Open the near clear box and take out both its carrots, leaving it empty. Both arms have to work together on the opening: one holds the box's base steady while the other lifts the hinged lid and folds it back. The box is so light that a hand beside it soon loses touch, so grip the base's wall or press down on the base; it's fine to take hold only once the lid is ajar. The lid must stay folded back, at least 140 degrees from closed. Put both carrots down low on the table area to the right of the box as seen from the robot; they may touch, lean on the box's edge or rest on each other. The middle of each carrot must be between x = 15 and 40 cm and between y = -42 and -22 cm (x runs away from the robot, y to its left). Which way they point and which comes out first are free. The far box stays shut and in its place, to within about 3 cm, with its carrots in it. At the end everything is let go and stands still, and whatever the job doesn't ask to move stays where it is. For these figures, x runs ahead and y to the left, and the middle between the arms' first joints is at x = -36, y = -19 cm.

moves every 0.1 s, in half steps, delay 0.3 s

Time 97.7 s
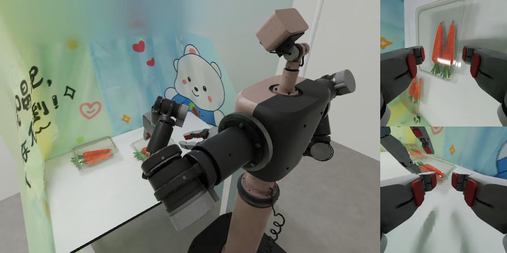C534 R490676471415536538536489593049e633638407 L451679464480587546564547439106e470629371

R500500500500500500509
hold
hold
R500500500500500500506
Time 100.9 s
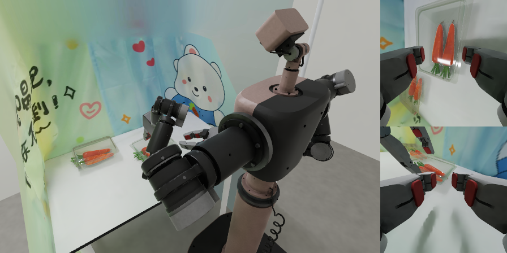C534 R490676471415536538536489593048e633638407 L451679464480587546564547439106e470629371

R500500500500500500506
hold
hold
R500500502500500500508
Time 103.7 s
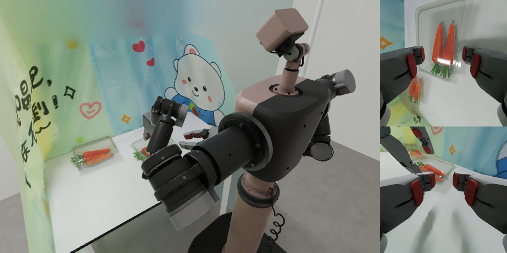C534 R490676472415536538536489593052e634638407 L451679464480587546564547439106e470629371

hold
hold
R500500500500500500508
hold
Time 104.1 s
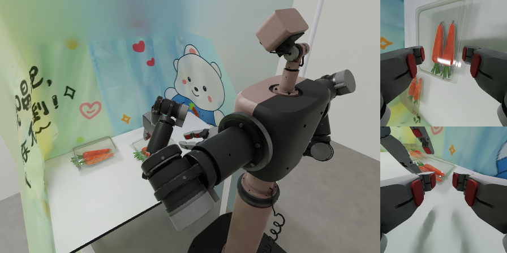C534 R490676472415536538536489593045e634638407 L451679464480587546564547439106e470629371

hold
hold
hold
R500500500500500500506
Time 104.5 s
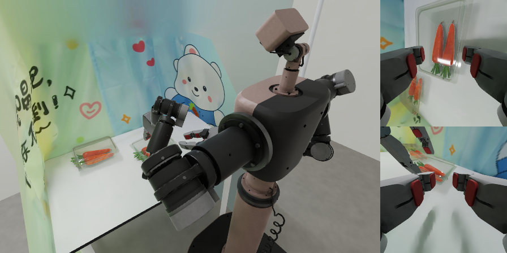C534 R490676472415536538536489593052e634638407 L451679464480587546564547439106e470629371

hold
hold
R500500500500500500508
hold
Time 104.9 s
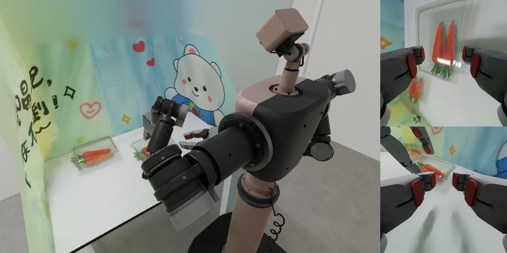C534 R490676472415536538536489593047e634638407 L451679464480587546564547439106e470629371

hold
hold
hold
R500500500500500500507
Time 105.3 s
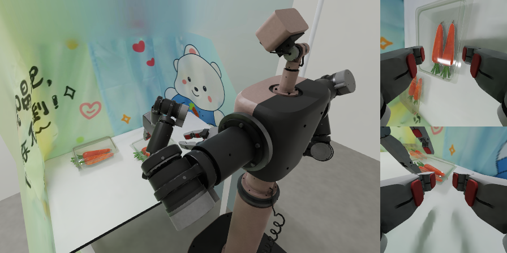C534 R490676472415536538536489593052e634638407 L451679464480587546564547439106e470629371

hold
hold
R500500500500500500508
hold
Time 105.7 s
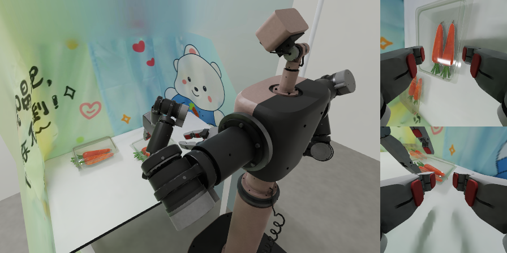C534 R490676472415536538536489593048e634638407 L451679464480587546564547439106e470629371

hold
R500500500500500500505
hold
R500500500500500500505
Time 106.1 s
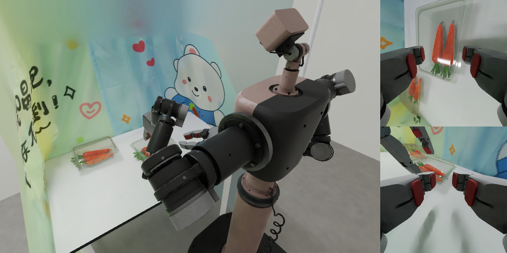C534 R490676472415536538536489593051e634638407 L451679464480587546564547439106e470629371

hold
hold
R500500498500500500507
hold
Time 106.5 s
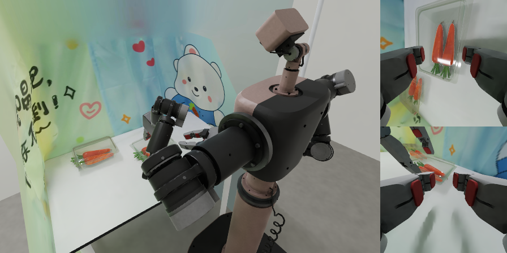C534 R490676472415536538536489593049e634638407 L451679464480587546564547439106e470629371

hold
R500500500500500500506
hold
hold
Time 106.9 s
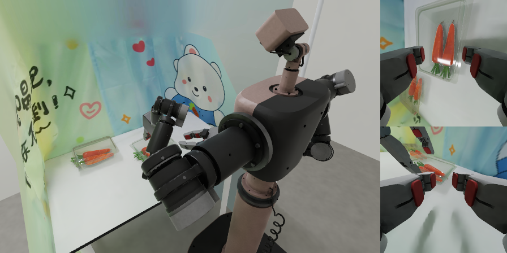C534 R490676472415536538536489593053e634638407 L451679464480587546564547439106e470629371

hold
hold
R500500500500500500508
hold
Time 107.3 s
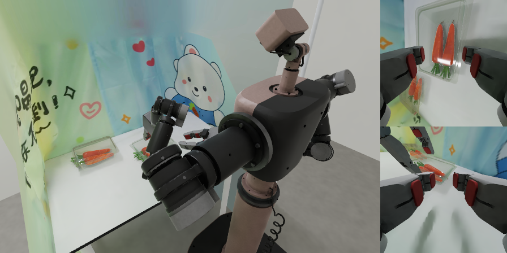C534 R490676472415536538536489593048e634638407 L451679464480587546564547439106e470629371

hold
R500500500500500500506 L499500502
L495500505
L497498503
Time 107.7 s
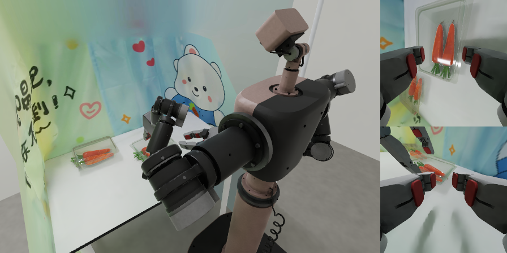C534 R490676472415536538536489593053e634638407 L451679464480587546564547439106e470629371

hold
hold
R500500500500500500507
hold
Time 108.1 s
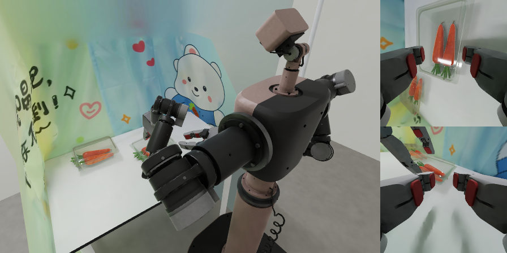C534 R490676472415536538536489593049e634638407 L450679464480587546564547439106e470628371

hold
R500500500500500500508
hold
hold
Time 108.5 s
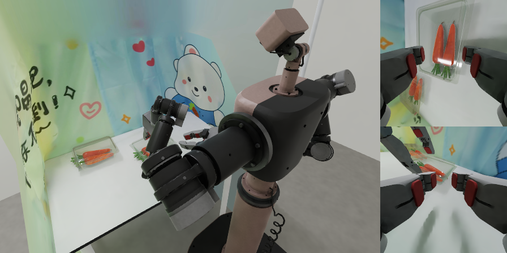C534 R490676472415536538536489593049e634638407 L450679465480587546564547439106e470628371

R500500500500500500505
hold
R500500500500500500506
hold
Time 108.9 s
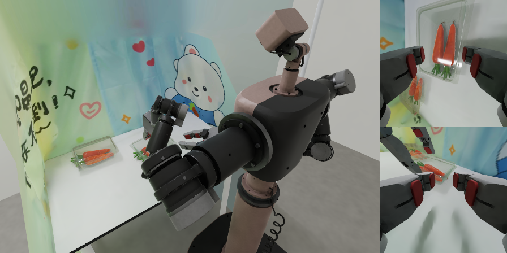C534 R490676471415536538536489593045e634638407 L450679465480587546564547439106e470628371

hold
R500500500500500500508
hold
hold
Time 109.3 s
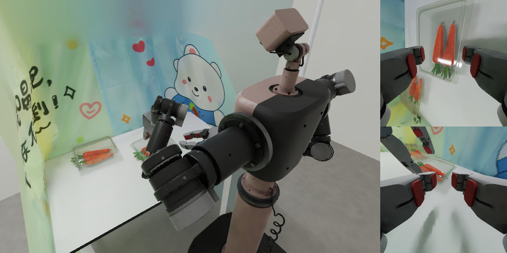C534 R490676471415536538536489593053e634638407 L450679465480587546564547439106e470628371

R500500500500500500507
hold
R500500500500500500505
hold
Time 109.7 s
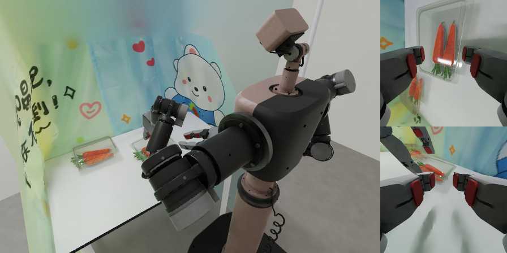C534 R490676471415536538536489593049e634638407 L450679465480587546564547439106e470628371

hold
R500500500500500500507
hold
hold
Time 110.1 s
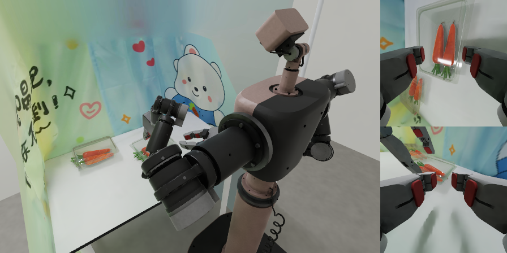C534 R490676471415536538536489593053e634638407 L450679465480587546564547439106e470628371

R500500500500500500507
hold
hold
hold
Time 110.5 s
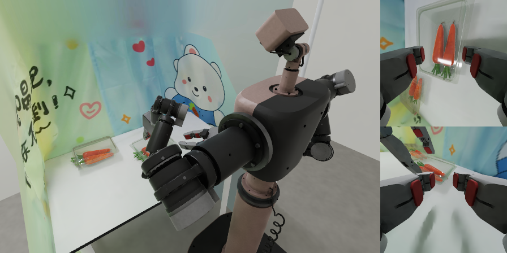C534 R490676471415536538536489593049e634638407 L450679465480587546564547439106e470628371

hold
R500500500500500500507
hold
hold
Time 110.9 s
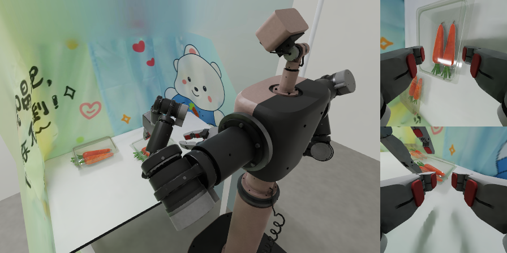C534 R490676471415536538536489593049e634638407 L450679465480587546564547439106e470628371

R500500500500500500507
hold
hold
hold
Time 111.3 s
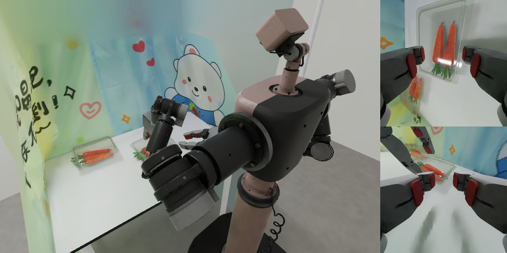C534 R490676471415536538536489593049e634638407 L450679465480587546564547439106e470628371

hold
R500500500500500500508
hold
hold
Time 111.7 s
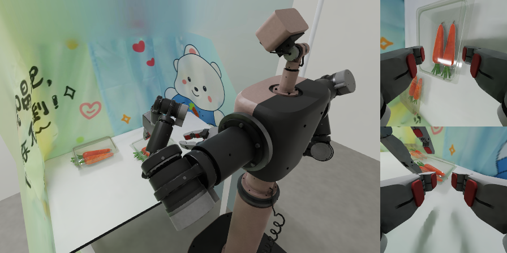C534 R490676471415536538536489593053e634638407 L450679465480587546564547439106e470628371

R500500500500500500505
hold
hold
hold
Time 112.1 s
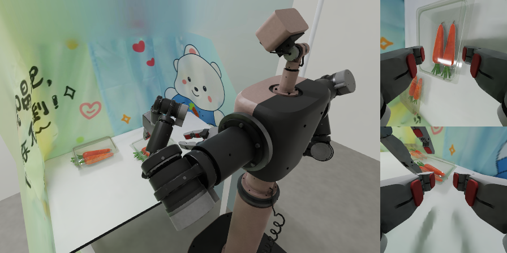C534 R490676471415536538536489593045e634638407 L450679465480587546564547439106e470628371

hold
R500500500500500500508
hold
hold
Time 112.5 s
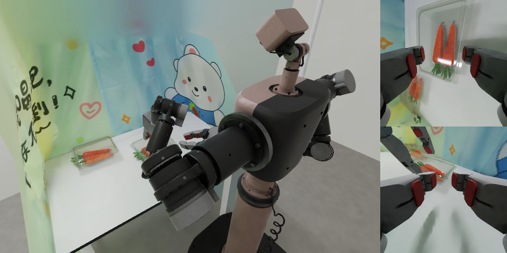C534 R490676471415536538536489593053e634638407 L450679465480587546564547439106e470628371

R500500500500500500505
hold
R500500500500500500506
hold
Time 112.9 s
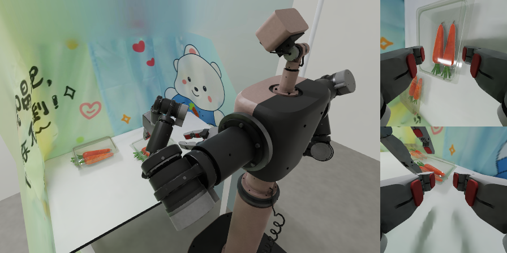C534 R490676471415536538536489593049e634638407 L450679465480587546564547439106e470628371

hold
R500500500500500500507
hold
hold
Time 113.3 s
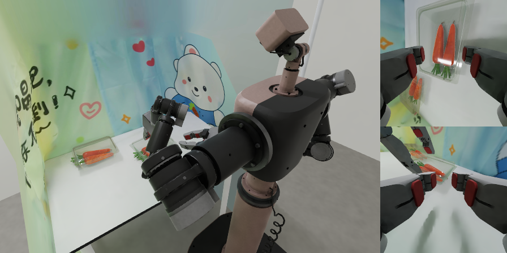C534 R490676471415536538536489593053e634638407 L450679465480587546564547439106e470628371

hold
hold
R500500500500500500508
hold
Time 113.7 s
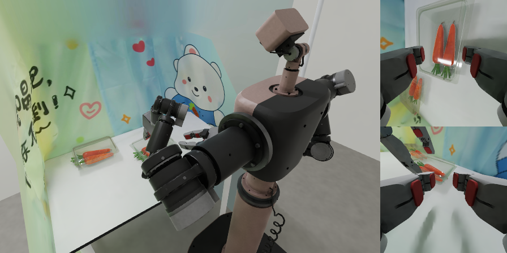C534 R490676471415536538536489593044e634638407 L450679465480587546564547439106e470628371

hold
R500500500500500500508
hold
hold
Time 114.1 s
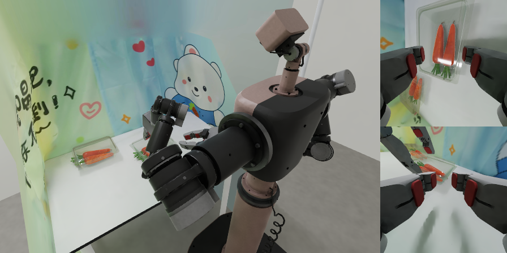C534 R490676471415536538536489593053e634638407 L450679465480587546564547439106e470628371

hold
hold
R500500500500500500506
hold
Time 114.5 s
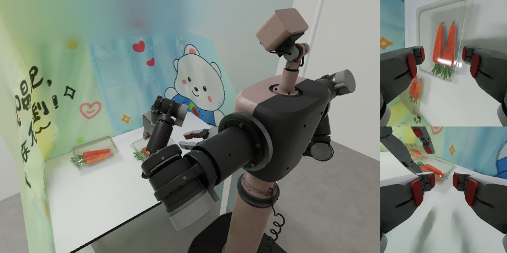C534 R490676471415536538536489593045e634638407 L450679465480587546564547439106e470628371

hold
R500500500500500500507
hold
hold
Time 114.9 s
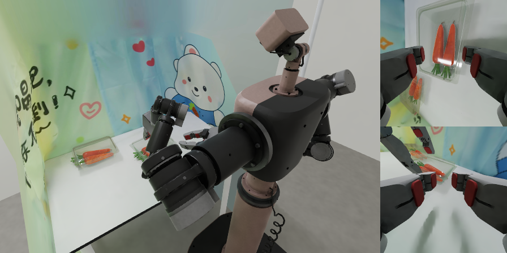C534 R490676471415536538536489593053e634638407 L450679465480587546564547439106e470628371

R500500500500500500508
R500500500
hold
hold
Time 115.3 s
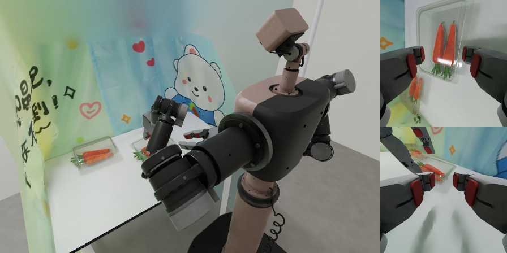C534 R490676471415536538536489593046e634638407 L450679465480587546564547439106e470628371

hold
R500500500500500500506
hold
hold
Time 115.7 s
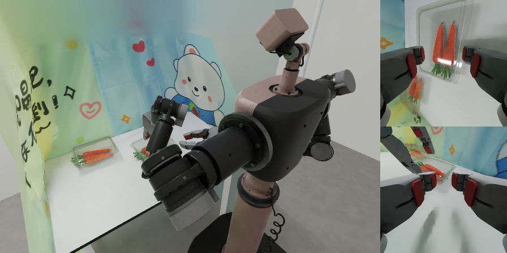C534 R490676471415536538536489593053e633638407 L450679465480587546564547439106e470628371

R500500500500500500508
hold
hold
R500500500500500500506
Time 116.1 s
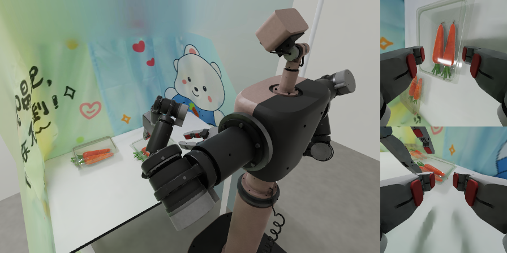C534 R490676471415536538536489593050e633638407 L450679465480587546564547439106e470628371

hold
hold
hold
hold
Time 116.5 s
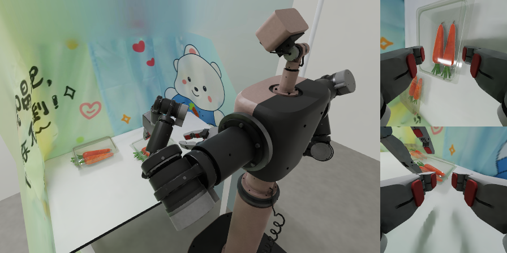C534 R490676471415536538536489593052e633638407 L450679465480587546564547439106e470628371

R500500500500500500508
hold
hold
R500500500500500500507
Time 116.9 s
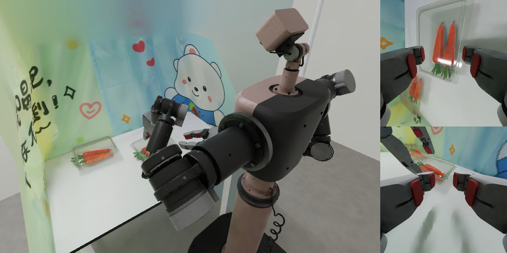C534 R490676472415536538536489593051e633638407 L450679465480587546564547439106e470628371

hold
hold
hold
hold
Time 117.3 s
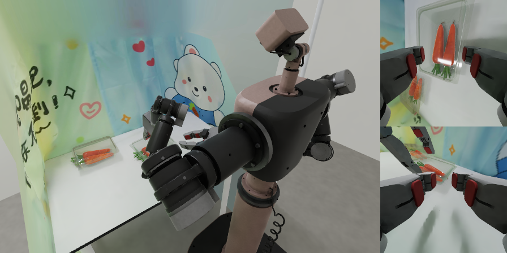C534 R490676471415536538536489593052e633638407 L450679465480587546564547439106e470628371

R500500500500500500506
hold
hold
R500500500500500500508
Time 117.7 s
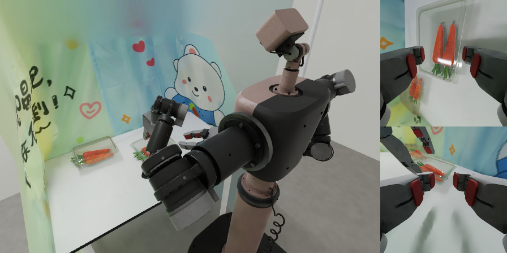C534 R490676471415536538536489593050e633638407 L450679465480587546564547439106e470628371

hold
hold
R500500500500500500506
hold
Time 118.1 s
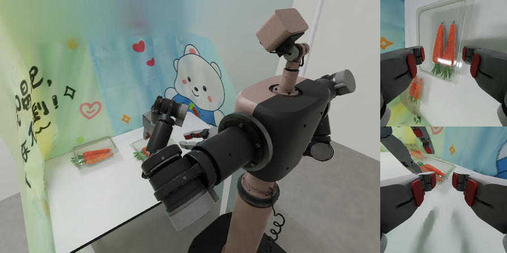C534 R490676471415536538536489593048e633638407 L450679465480587546564547439106e470628371

hold
hold
hold
R500500500500500500508
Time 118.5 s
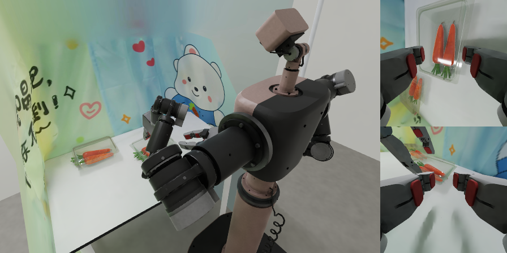C534 R490676471415536538536489593052e633638407 L450679465480587546564547439106e470628371

hold
hold
R500500500500500500507
hold
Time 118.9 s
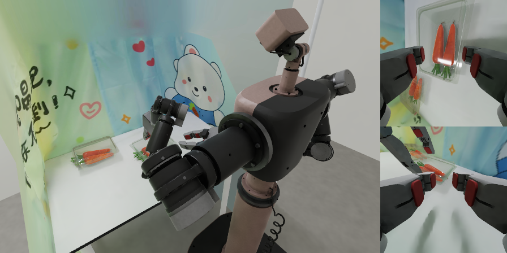C534 R490676471415536538536489593046e633638407 L450679465480587546564547439106e470628371

hold
hold
hold
R500500500500500500507
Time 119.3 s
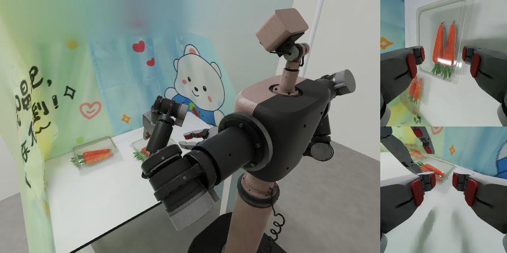C534 R490676471415536538536489593052e633638407 L450679465480587546564547439106e470628371

hold
hold
R500500500500500500508
hold
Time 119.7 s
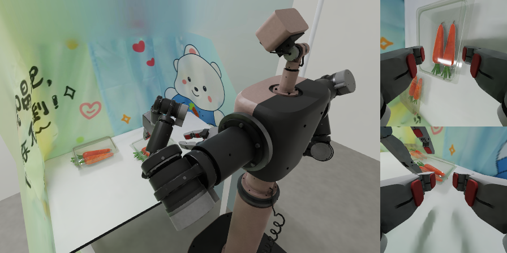C534 R490676471415536538536489593048e633638407 L450679465480587546564547439106e470628371

hold
hold
hold
R500500500500500500507
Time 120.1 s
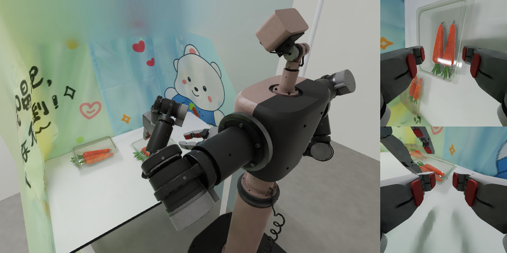C534 R490676471415536538536489593052e633638407 L450679465480587546564547439106e470628371

hold
hold
R500500500500500500508
L497500505
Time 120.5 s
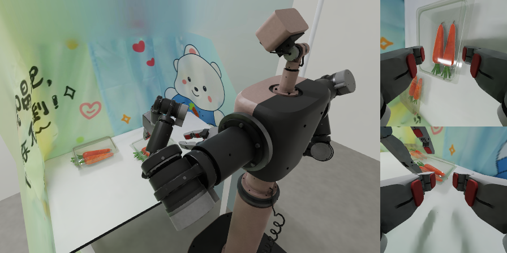C534 R490676471415536538536489593045e633638407 L450679465480587546564547439106e469628372

L494498508
L493490506
L495484505
R500500500500500500507 L495478505e481478509
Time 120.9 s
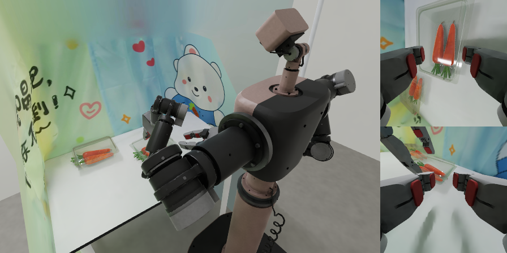C534 R490676471415536538536489593053e633638407 L450679465480587545564547439106e469627372

L495474505e479476507
L491468506503498503500
R500500500500500500507 L493464506507498504500
L495464503512498507500
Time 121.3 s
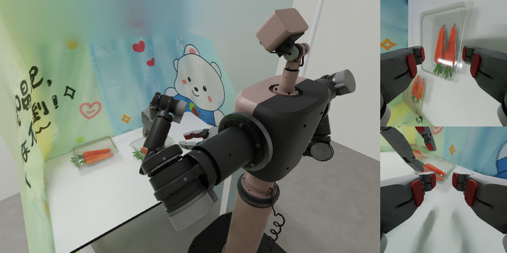C534 R490676471415536538536489593047e633638407 L449674467480586546564547439106e467625373

L495464503514496509500
L496468501514496509500
L497466503514498509500
R500500500500500500507 L495468503516498508500
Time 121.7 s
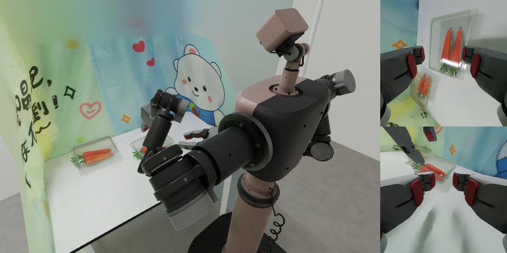C534 R490676471415536538536489593053e633638407 L448667468475582552563555445106e467626372

L495468503516496508500
L494472501514496507500
R500500500500500500507 L495474503512496507500
L495480503510498506500e521518495
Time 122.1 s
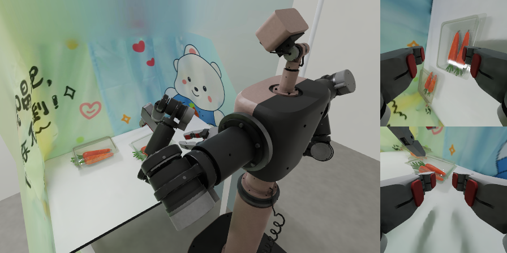C534 R490676471415536538536489593048e633638407 L446660468469574560561564452106e467629370

L499484502507500502500e526516498
L500494502
hold
R500500502500500500508
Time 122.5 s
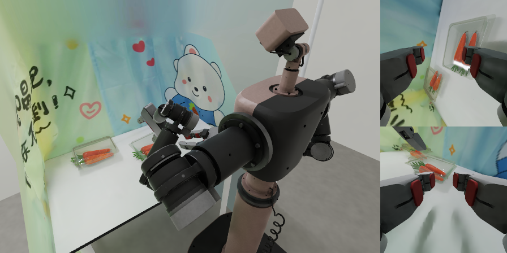C534 R490676471415536538536489593052e633638407 L445655469464567565558570459106e469633368

hold
hold
R500500500500500500506
hold
